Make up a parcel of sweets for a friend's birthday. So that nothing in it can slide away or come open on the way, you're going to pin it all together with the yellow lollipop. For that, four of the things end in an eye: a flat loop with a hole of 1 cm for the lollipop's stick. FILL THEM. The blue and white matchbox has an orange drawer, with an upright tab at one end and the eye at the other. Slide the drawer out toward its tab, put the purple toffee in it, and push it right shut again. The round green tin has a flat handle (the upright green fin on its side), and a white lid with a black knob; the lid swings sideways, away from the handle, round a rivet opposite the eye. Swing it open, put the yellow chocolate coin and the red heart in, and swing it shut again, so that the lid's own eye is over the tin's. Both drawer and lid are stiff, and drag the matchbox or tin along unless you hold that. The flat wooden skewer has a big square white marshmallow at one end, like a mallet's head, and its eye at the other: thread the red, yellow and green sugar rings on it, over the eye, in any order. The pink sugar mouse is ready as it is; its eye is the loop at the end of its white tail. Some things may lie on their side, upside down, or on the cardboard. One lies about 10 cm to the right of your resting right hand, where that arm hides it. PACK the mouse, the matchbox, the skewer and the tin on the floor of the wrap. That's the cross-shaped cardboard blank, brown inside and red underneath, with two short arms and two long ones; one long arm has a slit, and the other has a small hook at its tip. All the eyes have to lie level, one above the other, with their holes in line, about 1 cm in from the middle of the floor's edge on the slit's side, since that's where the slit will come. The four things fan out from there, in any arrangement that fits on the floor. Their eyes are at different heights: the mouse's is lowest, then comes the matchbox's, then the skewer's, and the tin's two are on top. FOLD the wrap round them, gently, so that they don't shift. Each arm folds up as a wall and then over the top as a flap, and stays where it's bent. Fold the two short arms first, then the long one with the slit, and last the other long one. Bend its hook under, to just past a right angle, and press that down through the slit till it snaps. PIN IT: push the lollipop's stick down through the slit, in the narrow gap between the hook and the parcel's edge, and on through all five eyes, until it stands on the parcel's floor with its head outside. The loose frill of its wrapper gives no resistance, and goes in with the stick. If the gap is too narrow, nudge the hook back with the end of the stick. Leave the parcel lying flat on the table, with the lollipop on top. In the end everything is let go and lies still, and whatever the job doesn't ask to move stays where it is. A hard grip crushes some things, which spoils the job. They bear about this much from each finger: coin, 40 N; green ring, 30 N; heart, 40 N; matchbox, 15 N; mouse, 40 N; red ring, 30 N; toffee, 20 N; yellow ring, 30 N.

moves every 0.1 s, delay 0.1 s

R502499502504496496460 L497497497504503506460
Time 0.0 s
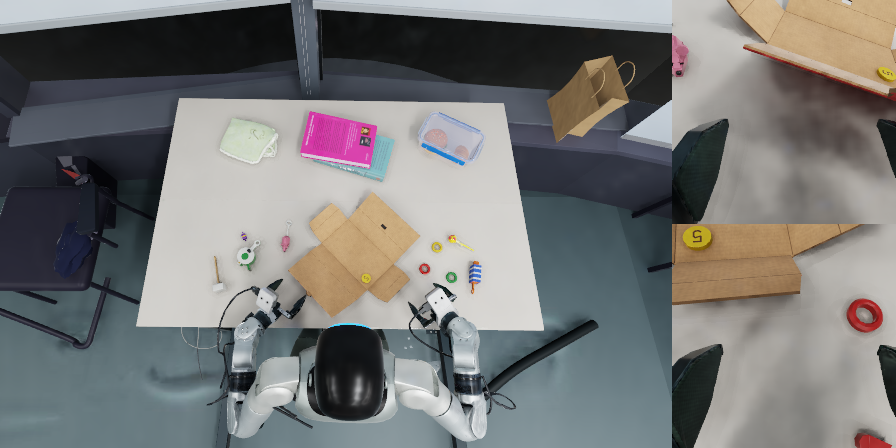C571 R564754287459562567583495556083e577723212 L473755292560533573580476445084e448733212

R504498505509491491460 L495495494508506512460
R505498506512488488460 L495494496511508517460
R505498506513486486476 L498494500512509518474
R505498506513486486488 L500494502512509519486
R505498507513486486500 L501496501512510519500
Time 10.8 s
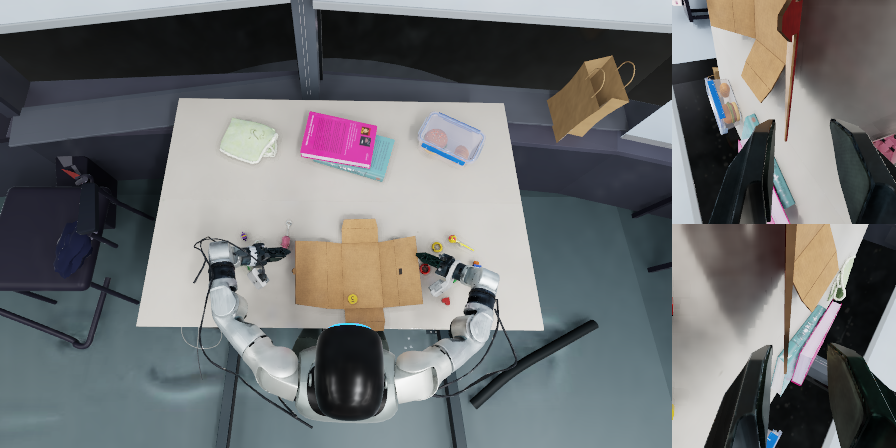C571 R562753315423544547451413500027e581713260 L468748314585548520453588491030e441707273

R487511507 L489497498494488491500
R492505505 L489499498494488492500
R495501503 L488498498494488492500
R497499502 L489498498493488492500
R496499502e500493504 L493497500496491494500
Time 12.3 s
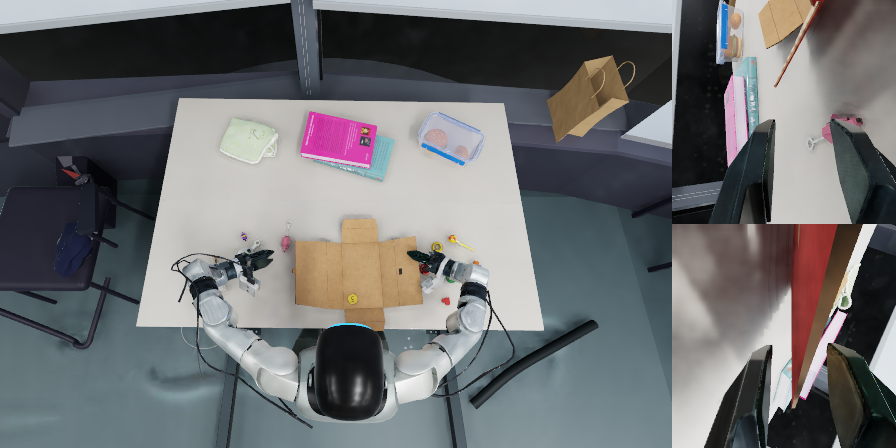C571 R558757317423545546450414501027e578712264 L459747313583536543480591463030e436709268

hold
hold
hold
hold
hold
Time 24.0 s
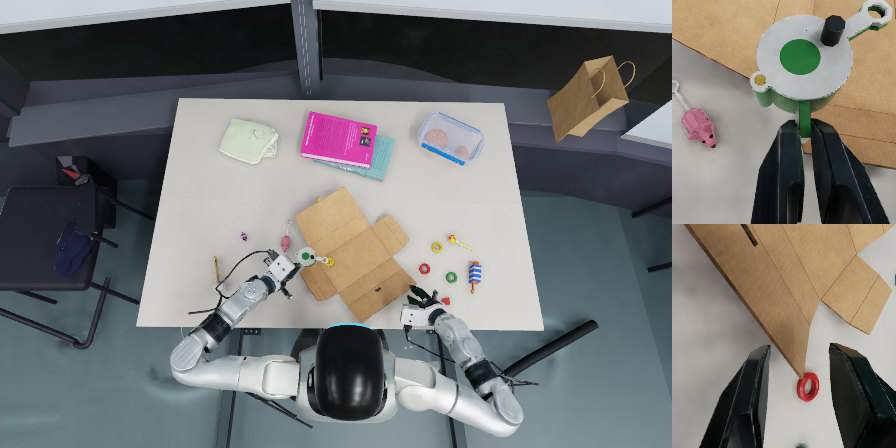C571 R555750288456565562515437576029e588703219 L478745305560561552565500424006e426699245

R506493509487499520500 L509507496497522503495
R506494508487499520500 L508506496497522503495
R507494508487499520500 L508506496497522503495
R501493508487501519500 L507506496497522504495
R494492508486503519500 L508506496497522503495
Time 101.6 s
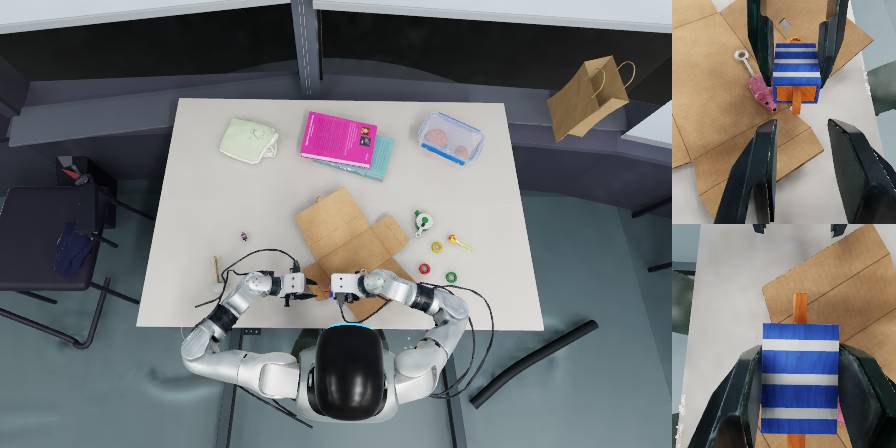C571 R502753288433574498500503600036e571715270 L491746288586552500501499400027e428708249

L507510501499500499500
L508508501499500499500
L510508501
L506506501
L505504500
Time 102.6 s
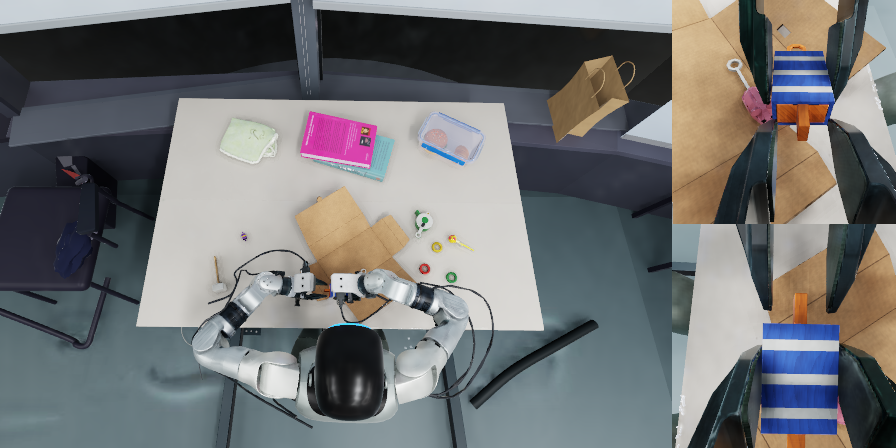C571 R501753288433574498500503600036e571715270 L497751289588548498499497400027e430716252

L503501500
L502499500
L502499499
L502499499
L502500499
L502500499
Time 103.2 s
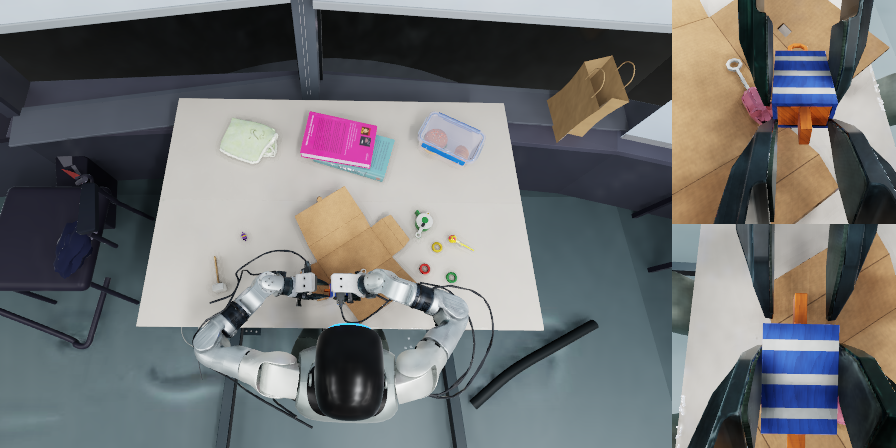C571 R501753288433574498500503600036e571715270 L498752289587549498499497400027e431716253

hold
hold
hold
hold
L500500500500500500495
L500500500500500500495
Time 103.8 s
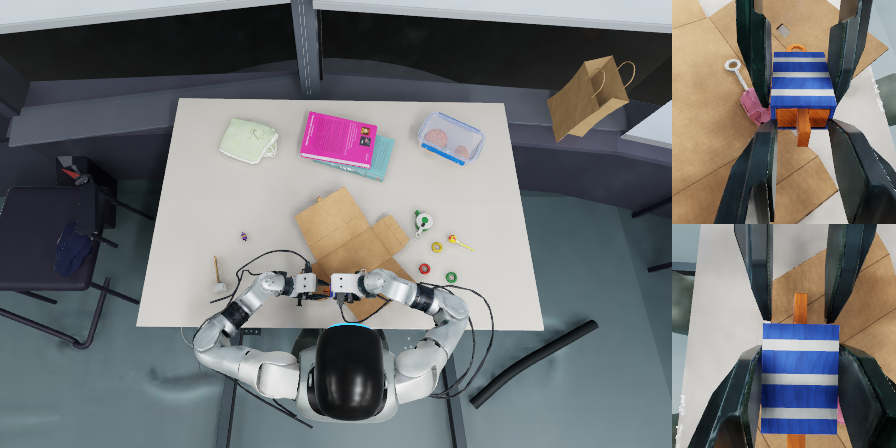C571 R501753288433574498500504600036e571715270 L498752289587549498499497400025e431716253

L500500500500500500491
L500500500500500500491
L500500500500500500491
L500500500500500500493
L500500500500500500494
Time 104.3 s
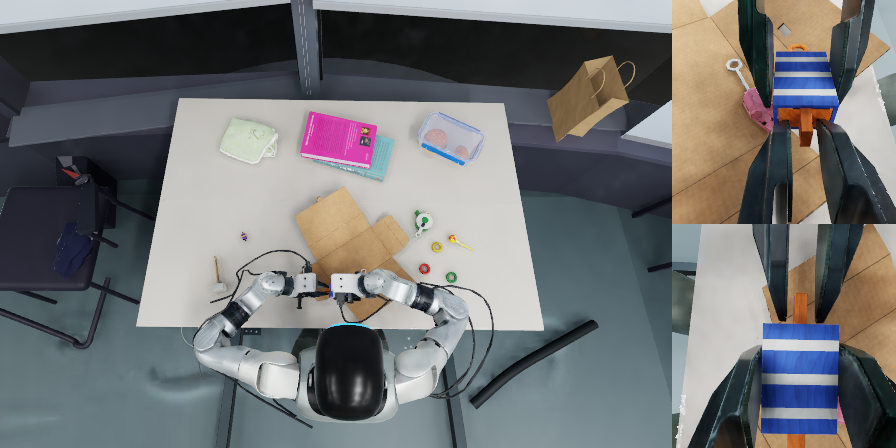C571 R502753288433574497500504600036e571715270 L498752289587549498500497400012e431716253

L500500500500500500495
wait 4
L500500500500500500506
hold
hold
hold
L493498500
L485497500
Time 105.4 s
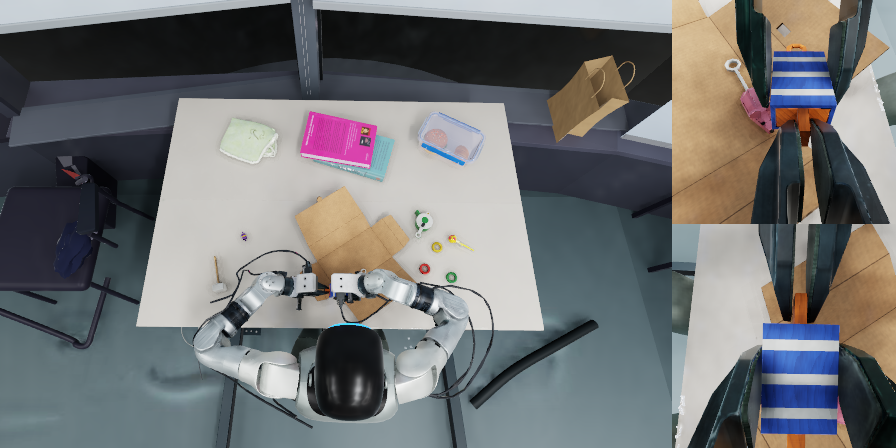C571 R501753288433574498500503600036e571715270 L498752288587549498499497400006e431716253

L480497501
L481497501
L484498501
L489499501
L491499501
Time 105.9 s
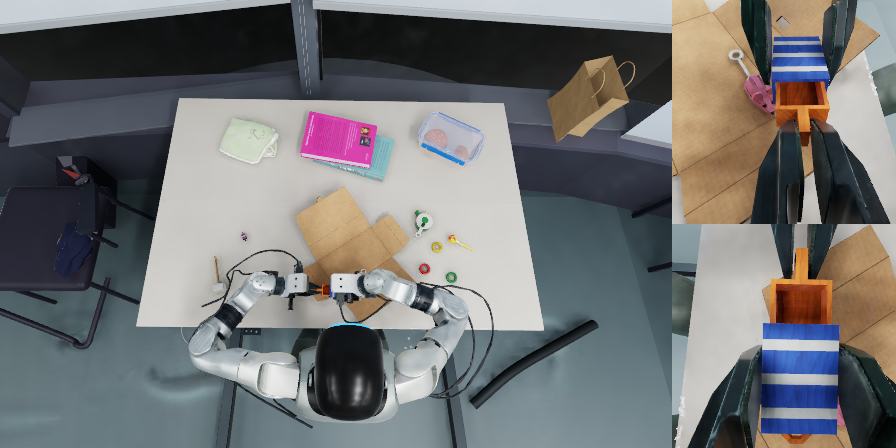C571 R501753288432574498500503600036e571715270 L492751288587549498498498400006e429713251

L490499501
L489499501
L488499501
L488499501
L491499502
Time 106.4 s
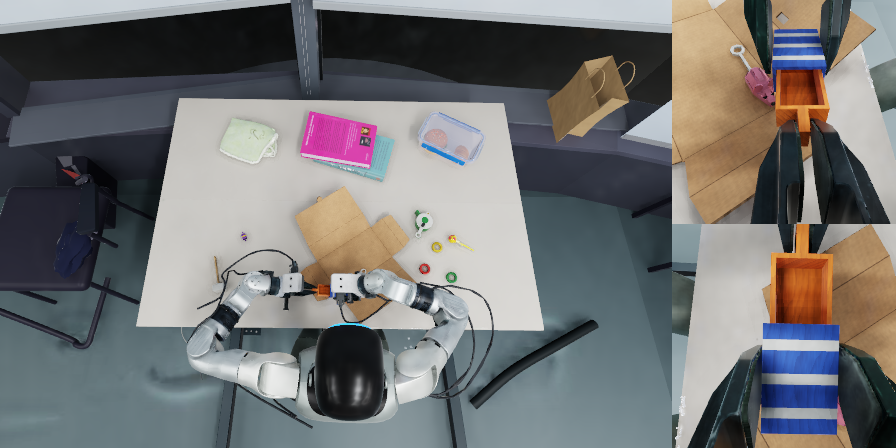C571 R501753288433574498500503600036e571715270 L489750288587548498498498400006e429712250

L494500502
L496500501
L497500501
L497500501
L497500501
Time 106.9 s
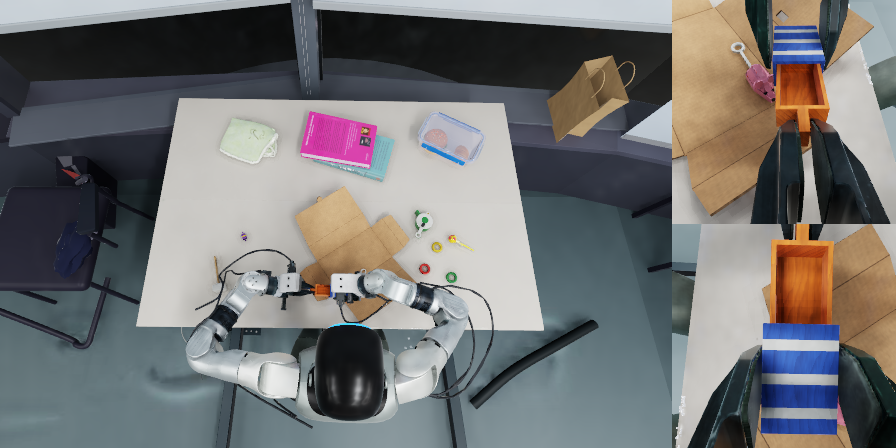C571 R501753288433574498500503600036e571715270 L488750288587548497498498400006e428712249

L497500501
L498500501
hold
hold
hold
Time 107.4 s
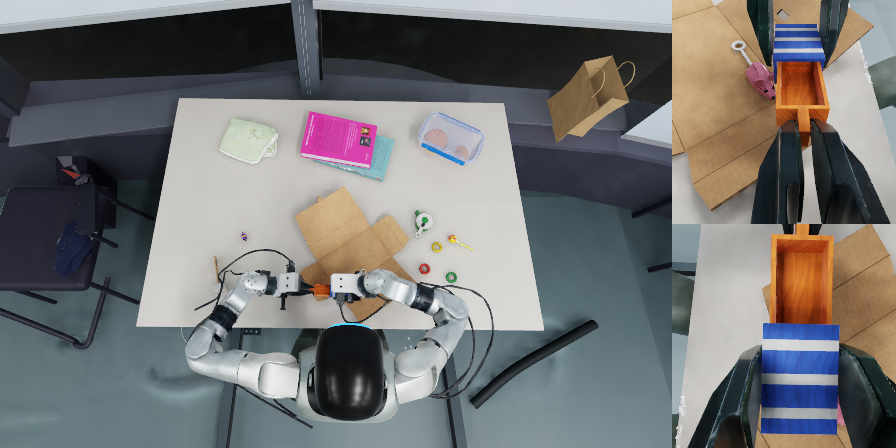C571 R501753288433574498500503600036e571715270 L488750288587549498499497400006e428712249

L500501500500500500530
L500501500500500500530
L501500500500500500520
hold
hold
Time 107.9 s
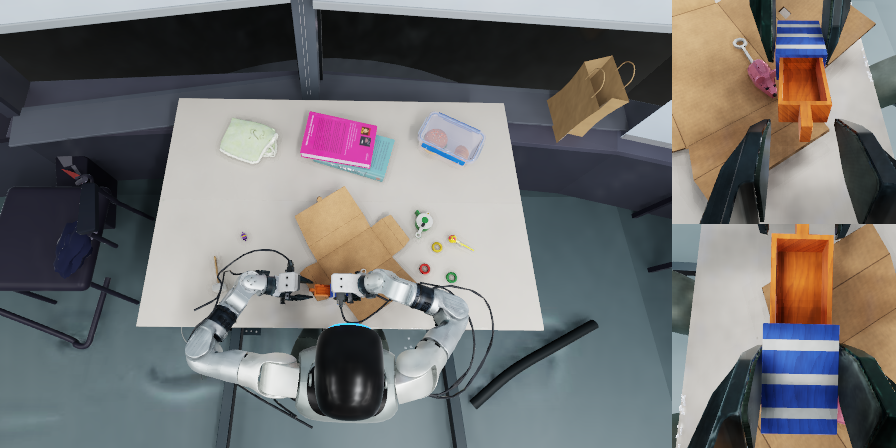C571 R502753288433574498500504600036e571715270 L487750289587549498500497400035e428711249

hold
hold
L492494500
L484489500
L486470501500497500500
L493455503500494499500
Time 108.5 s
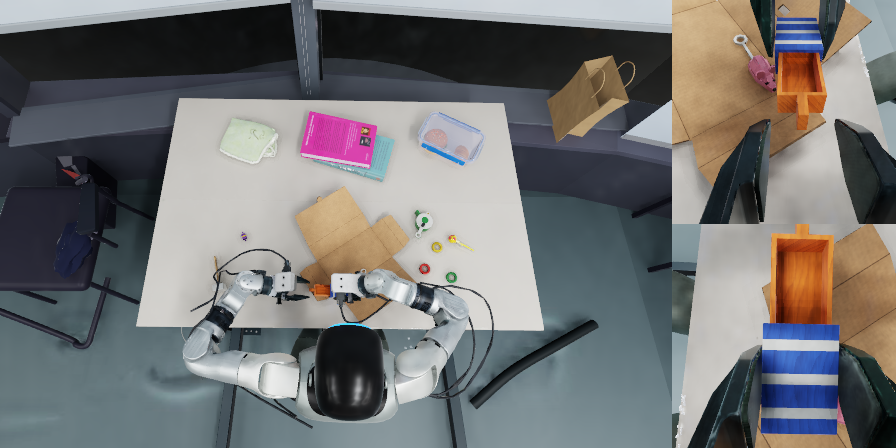C571 R502753288433574498500504600036e571715270 L484748289587550499500497400035e427708248

L499455511498488499500
L500464520497482499500
L497479529496478500500
L493487534497477501500
L492494537497476501500
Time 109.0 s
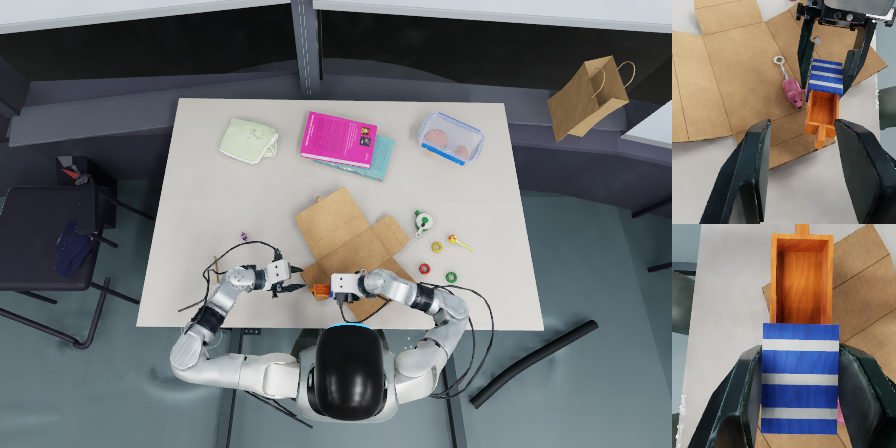C571 R502753288433574497500504600036e571715270 L482734296584552515521495402035e426696247

L490498538496476502500
L489500538496476502500
L487502538495476502500
L485504537495476503500
L485504537495476503500
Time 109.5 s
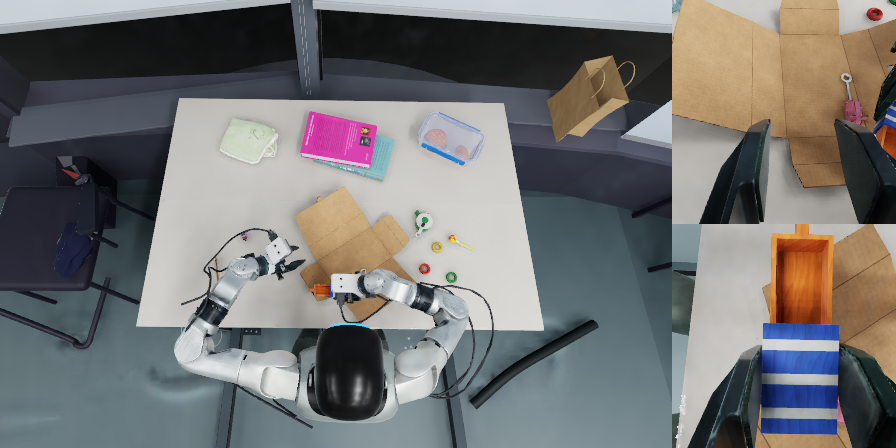C571 R501753288433574497500504600036e571715270 L480732312574554540552493415035e427699251

L482504536495475503500
L480504534495475502500
L474503531495476502500
L470502527495476502500
L465501522496476503500
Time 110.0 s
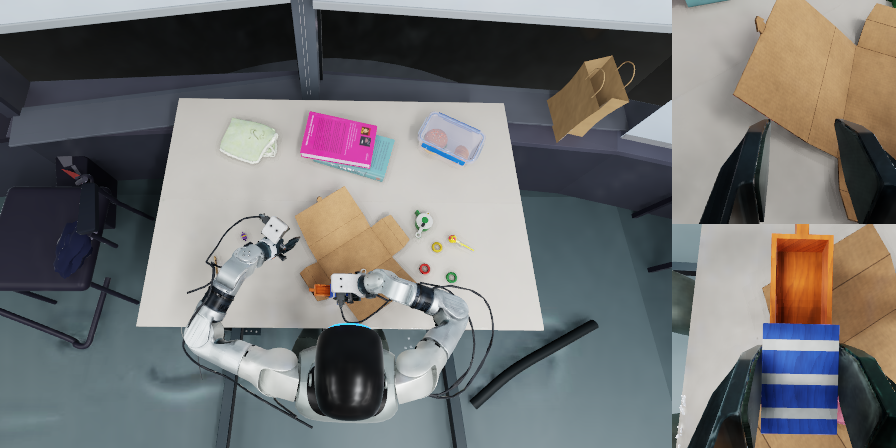C571 R501753288433574497500504600036e571715270 L473733327554560559578491438035e430703258

L463500517496476503500
L462498512497477502500
L462496509498477501500e500503499
L461495506499477501500e499504498
L460495505499476502500
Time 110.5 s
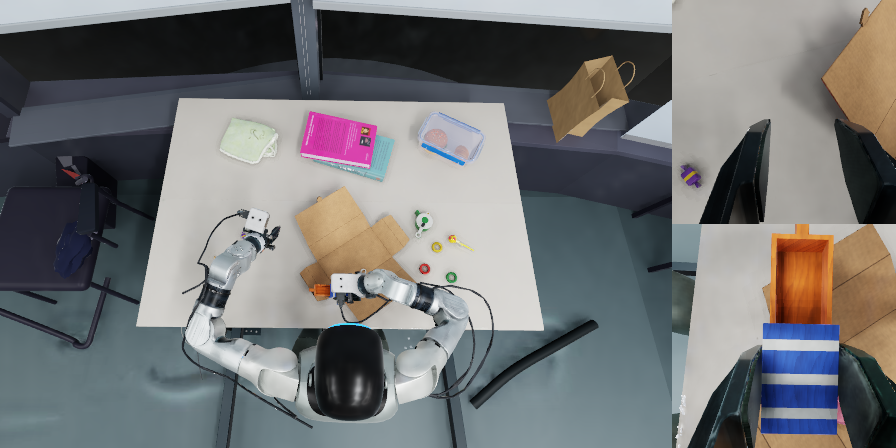C571 R501753288433574497500504600036e571715270 L458735332528566569595492469035e431703260

L460494505499476502500
L461496505498477502500
L461501504497477502500
L462504504498477501500
L466511503498477501500
